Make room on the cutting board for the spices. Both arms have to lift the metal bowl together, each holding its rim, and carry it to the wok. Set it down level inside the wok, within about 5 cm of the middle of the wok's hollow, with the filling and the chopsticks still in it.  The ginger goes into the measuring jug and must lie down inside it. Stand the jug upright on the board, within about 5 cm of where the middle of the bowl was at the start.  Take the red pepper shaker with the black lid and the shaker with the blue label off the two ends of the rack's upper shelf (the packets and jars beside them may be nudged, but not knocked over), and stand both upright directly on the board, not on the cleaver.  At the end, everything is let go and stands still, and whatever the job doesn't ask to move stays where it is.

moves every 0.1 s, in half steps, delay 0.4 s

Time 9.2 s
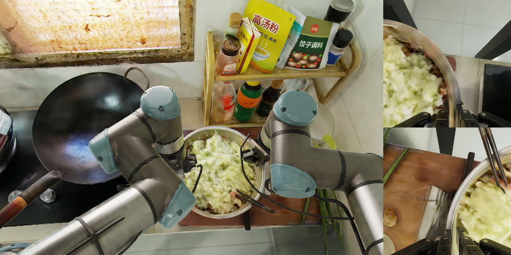C564 R549687311500600500402500481010 L488688299504598479402500481012

R513446508 L505448507
R511446508 L505448507
R511448508 L505448505
R511446508 L505448505
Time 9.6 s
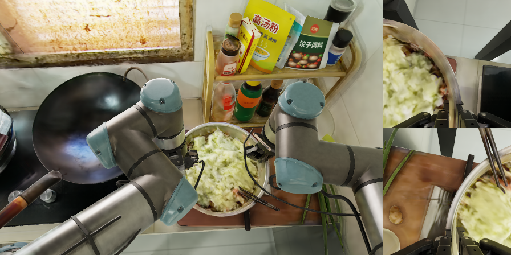C564 R550682312500600500402500481010 L489682299504598479402500481012

R511446508 L505448505
R511458508 L503460505
R509468506 L502470502
R507480505 L500480502
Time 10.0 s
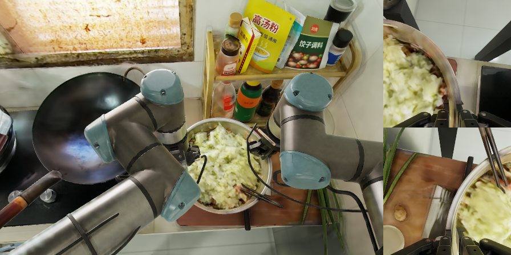C564 R551676312500600500402500481010 L490676300504598479402500481012

R506486503 L500488500
R504490503 L498492500
R504492503 L498494500
R504492503 L498494500
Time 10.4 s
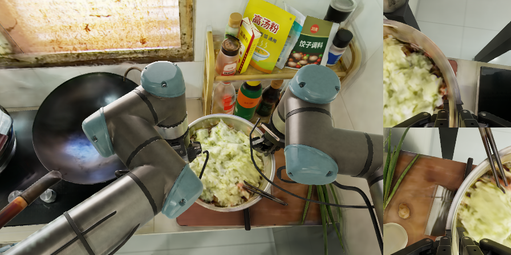C564 R552671313500600500402500481010 L491672301504598479402500481012

R504492503 L498494500
R504492503 L498494500
R504492503 L498494500
R504494503 L498494500
R504494503 L498494502
R504494503 L498494502
R504494503 L498494502
R504494503 L498496500
R497482504 L491486503
R493472505 L485476504
R486462508 L481466507
R482456509 L476458508
R480454509 L472454509
R478452508 L472452509
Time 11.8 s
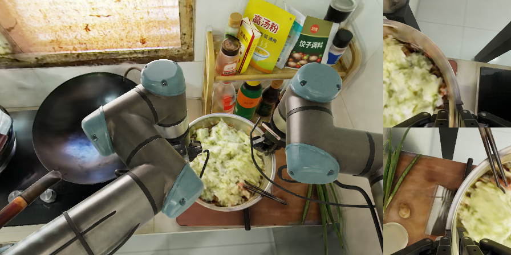C564 R552671313500600500402500481010 L491671301504598479402500481012

R478452508 L472452509502502500490
R481456507 L474456508
R481456507500502500490 L472456507
R481456507 L472456507
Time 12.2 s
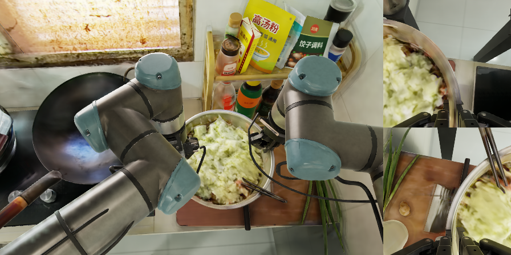C564 R550666314500600500402500481010 L489667301504598479402500481012

R478454508 L472454509
R478454508 L470452509
R476452508 L470452509
R476452508 L470452509
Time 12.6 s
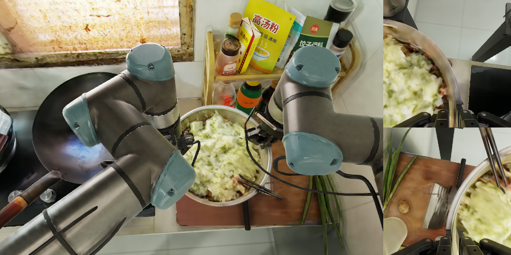C564 R547661314500600500402500481010 L486661302504598479402500482012

R476452508 L470452509
R479456507 L472456509
R476460508 L468458509500502500490
R472462507 L466462510
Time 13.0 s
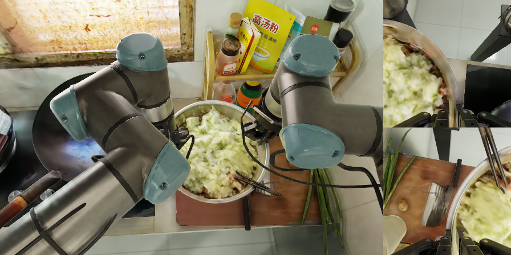C564 R544657315500600499402500482010 L483657303504598479402500482012

R470464509502502500490 L462464512
R466464510 L460464511
R466464510 L458464511
R468466511 L460466511
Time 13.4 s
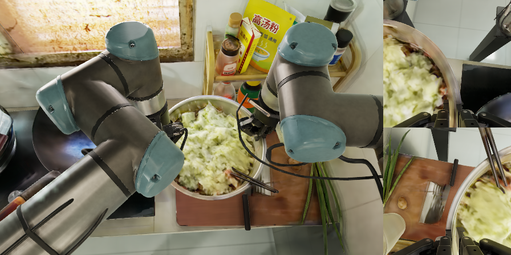C564 R541652316500600499402500482010 L480652304504598479402500482012

R466472510 L458470511
R462476510 L455476513
R460480511500502498490 L453480512
R458484511 L449482514502502500490
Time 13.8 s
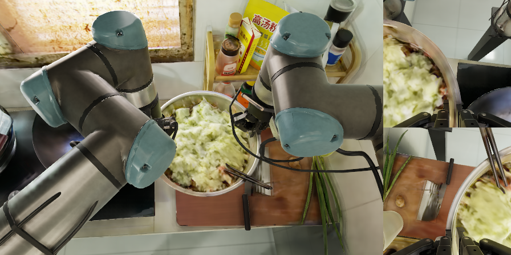C564 R537648317500600500402500483010 L476649306504598479401500483012

R458484511 L449484514
R460486511 L451486512
R460488511 L451488512
R458492511500502500490 L451490514
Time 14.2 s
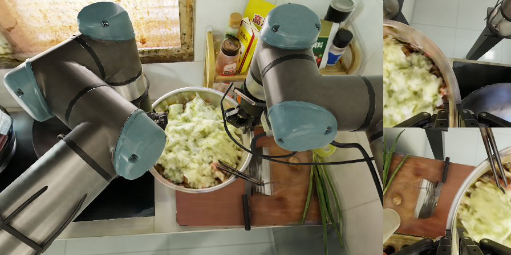C564 R532646318500600500401500483010 L471646307504598479401500483012

R458494511 L449492514
R456494511 L449492514
R456494511 L447494513500502502490
R455494513 L447494513
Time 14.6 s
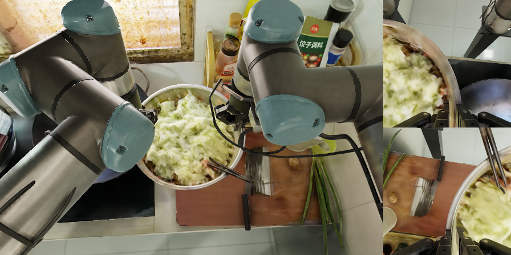C564 R527645319500600500401500483010 L466645309504598479401500484012

R453494512 L447494513
R457496513502502500490 L451494514
R457496513 L451496514
R457496513 L451496514
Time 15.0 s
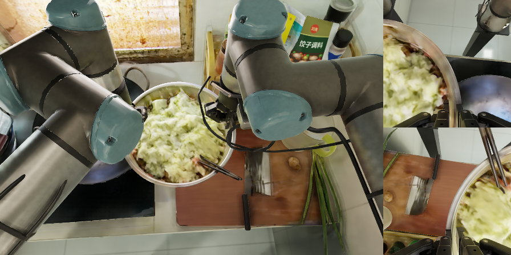C564 R521644320500600499401500484010 L460645310503598479401500484012

R457494513 L449496514
R455494513 L449496514
R455494513 L447496513502502500490
R455494513502502498490 L447496513
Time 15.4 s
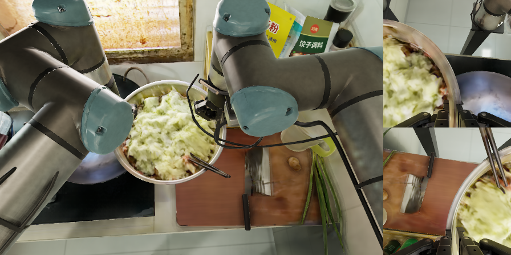C564 R516644322500600499401500485010 L455645312503598479401500485012

R453494512 L447496513
R458494511 L451496512
R458494511 L451496512
R457494513 L451496512
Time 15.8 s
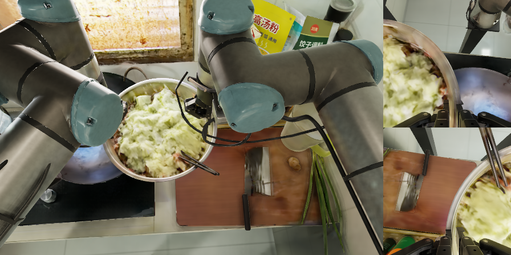C564 R510644323500600500401500485010 L449645313503598479401500485012

R457494513500502500490 L449496512
R455496513 L449496514
R455496513 L449496514
R455496513 L447496513500502500490
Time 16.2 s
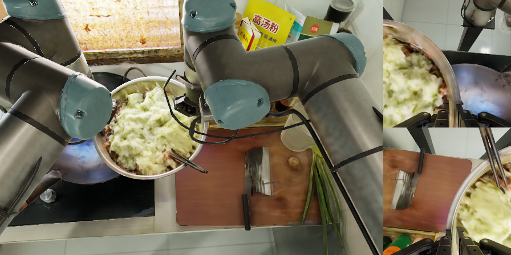C564 R505644324500600500401500486010 L444645315503598479401500486012

R455496513 L447496513
R458496511 L451496512
R458496511 L451496512
R458496511502502500490 L451496514
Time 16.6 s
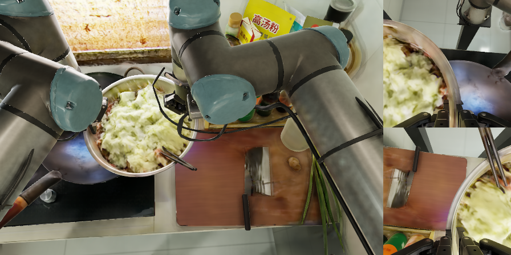C564 R499644326500600500401500486010 L438645316503598479401500486012

R458496511 L449496514
R455496513 L449498514
R455496513 L447498513500502502490
R453496512 L447498513
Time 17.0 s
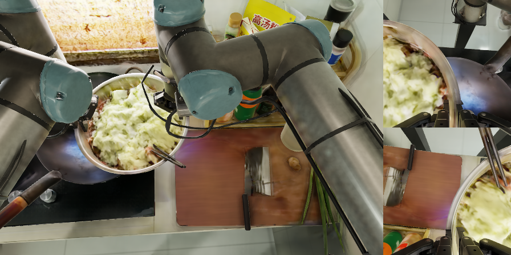C564 R494644327500600499401500486010 L433645318503598479401501487012

R453496512500502500490 L447498513
R458496511 L451498512
R460500511 L451502512
R460504511 L451504512
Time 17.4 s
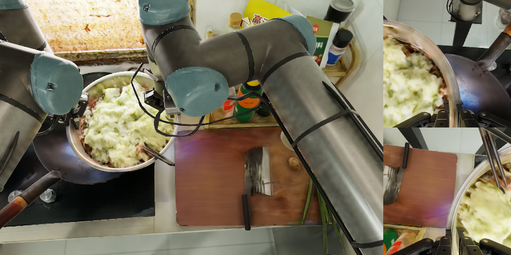C564 R489645328500600500401500487010 L427645320503598479401501487012

R458506511 L451508512
R457508513 L449510514
R457510513502502500490 L449510514502502500490
R460508511 L451510512
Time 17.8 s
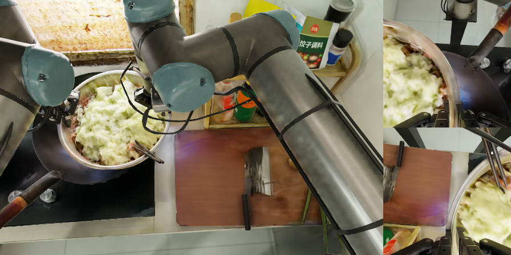C564 R483645329500600500401500488010 L422645321503598478401500488012

R462512512 L453514512
R462516512 L456518511
R462520512 L456522511
R462522512 L456524511
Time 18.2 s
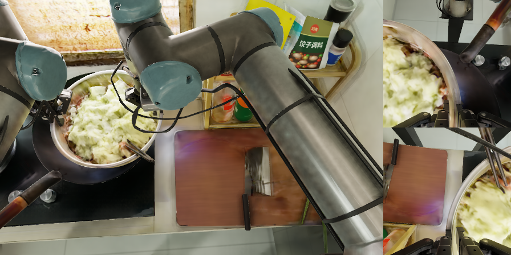C564 R478647331500600499401500488010 L416647323503598478401500488012

R463522512 L456524511
R463524512 L456526511
R463524512500502498490 L456526511
R466522510 L460524509
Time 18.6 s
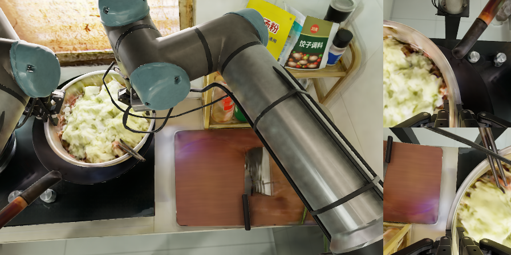C564 R473649332500600500401500488010 L411649324503598479401501489012

R468524509 L462526510
R470526509 L464530508500502502490
R472530507 L466532508
R474530508 L468532507
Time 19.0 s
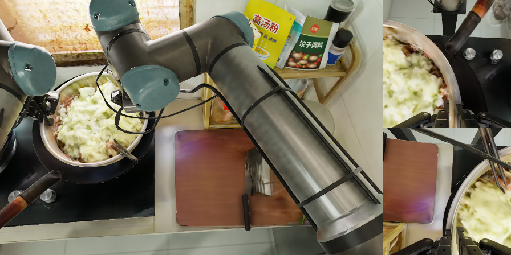C564 R468652333500600500401500489010 L407652326503598479401501489012

R481534507 L473536506
R485538506 L479540505
R491542505 L484544501
R493542503 L488544502
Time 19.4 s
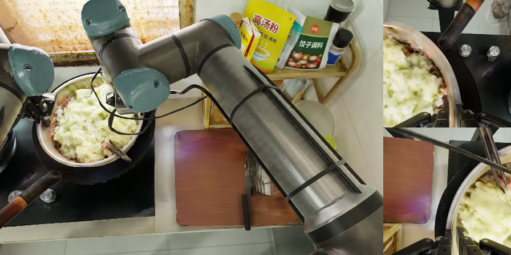C564 R464656334501600500401500489010 L403656327503598479401501489012

R497538504 L490540500
R498534502 L492536501
R500530502 L494532499
R502528502 L494528499
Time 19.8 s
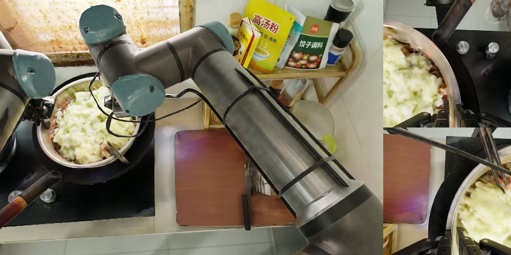C564 R462661334501600500401501489010 L401661327503598479401500490012

R502520502500502500536 L494520499502500502534
R502512500500502500536 L496512499502500502534
R502508500500502500536 L496508497500500502534
R502506500500500500536 L496506497500500502534
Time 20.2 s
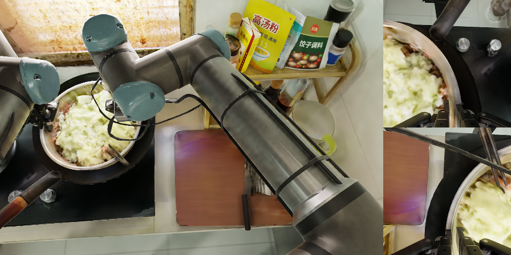C564 R461665335501600500401501489010 L400665328503598479401500490012

R502504500500500500531 L498504498500500500526
R502502500500500500514 L500500500500500500510
hold
hold
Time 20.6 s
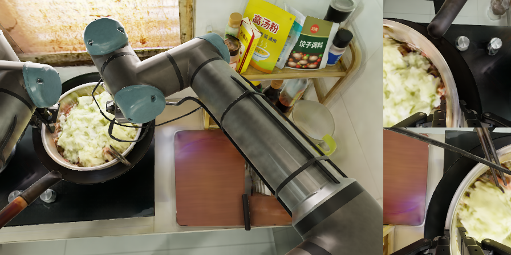C564 R462667335501600500401501490023 L399667328502598479401500490028

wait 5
R500486500 L500488500
R500476498 L500476498
R500464498 L500466498
R500456500 L500456498
R500454500 L500452498
R500456500 L500454498
